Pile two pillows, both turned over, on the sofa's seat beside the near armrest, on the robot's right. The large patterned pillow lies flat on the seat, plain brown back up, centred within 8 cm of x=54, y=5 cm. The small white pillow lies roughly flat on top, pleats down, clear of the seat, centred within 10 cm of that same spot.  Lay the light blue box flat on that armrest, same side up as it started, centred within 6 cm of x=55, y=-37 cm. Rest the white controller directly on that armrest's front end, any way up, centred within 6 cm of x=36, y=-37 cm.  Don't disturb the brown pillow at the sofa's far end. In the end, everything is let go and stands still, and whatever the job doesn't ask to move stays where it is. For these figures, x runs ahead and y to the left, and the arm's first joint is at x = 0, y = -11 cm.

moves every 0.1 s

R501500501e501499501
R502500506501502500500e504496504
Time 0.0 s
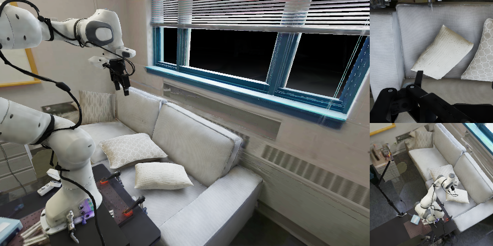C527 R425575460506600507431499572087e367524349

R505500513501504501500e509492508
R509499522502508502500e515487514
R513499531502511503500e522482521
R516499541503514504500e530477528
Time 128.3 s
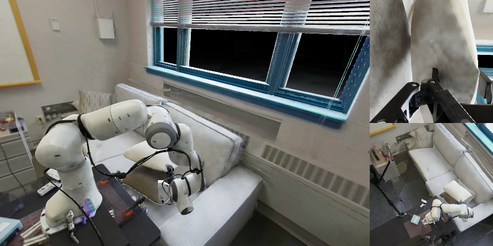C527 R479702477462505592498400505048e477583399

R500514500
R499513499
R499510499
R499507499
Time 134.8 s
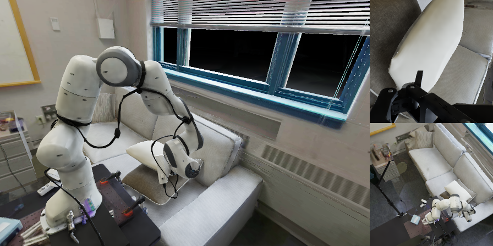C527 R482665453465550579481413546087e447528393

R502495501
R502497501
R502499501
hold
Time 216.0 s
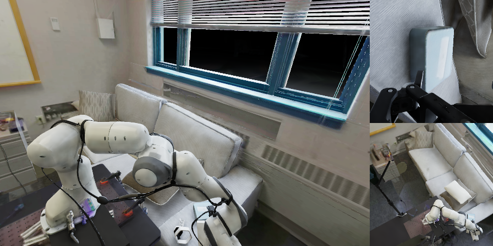C527 R543725413484552584489414551087e478598372

R490423488488500499500
R486424489487500499500
R481446493490500500500
R479468496494500501500
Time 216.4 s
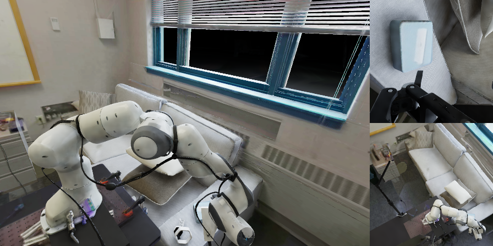C527 R545705410485559579487420558087e478577375

R479488498496501501500
R481501497
R484505497
R488504498
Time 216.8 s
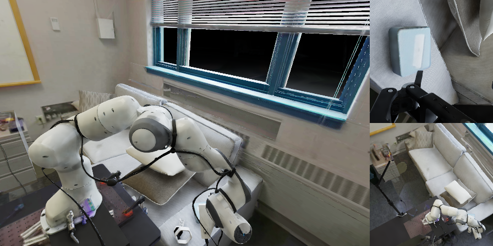C527 R542704409484561578490421560087e477572376

R492500500
R496497501
R499496501
R500497501
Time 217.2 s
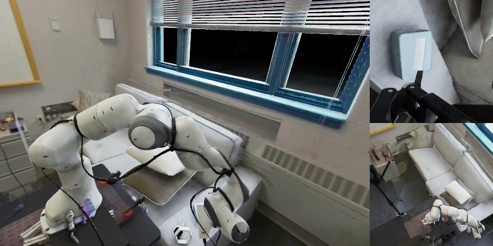C527 R540703409485562577489421561087e476570376

hold
hold
R501502501
R501502501
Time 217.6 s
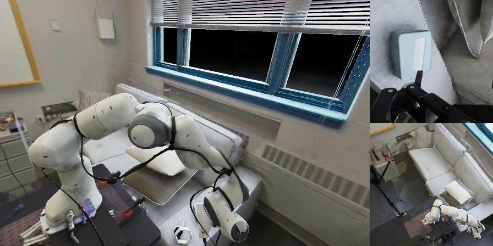C527 R540703409485562577488422561087e476569376

R502502501
R502502501
R502502501
R502502501
R502502501
R502502500
R502502500
R502502500
R502501500
R503500500
R503500500
R503500500
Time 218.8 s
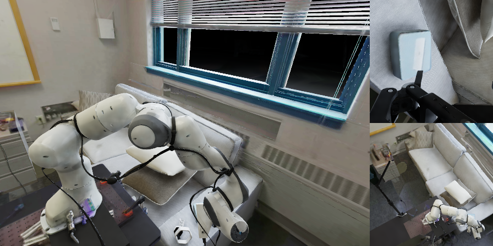C527 R540703409485562577489421561087e476570376

R502500500
hold
hold
hold
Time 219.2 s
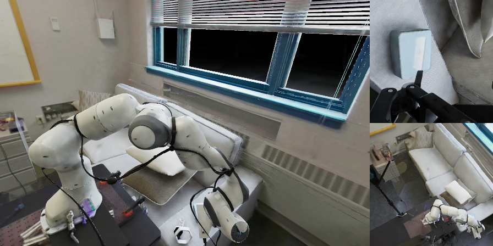C527 R540704409485562577488421561087e476570376

hold
hold
hold
hold
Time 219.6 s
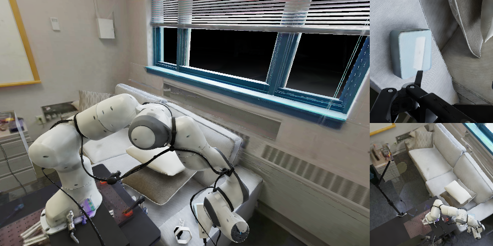C527 R540704409485562577489421561087e476570376

hold
hold
hold
hold
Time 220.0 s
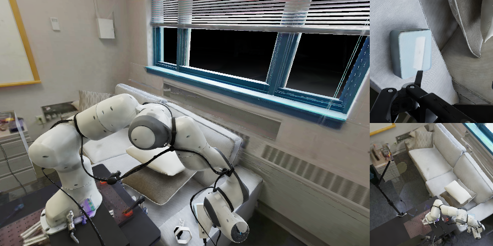C527 R540704409485562577489421561087e476570376

hold
hold
hold
hold
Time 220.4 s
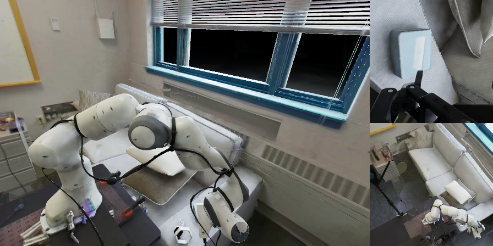C527 R540704409485562577489421561087e476570376

done
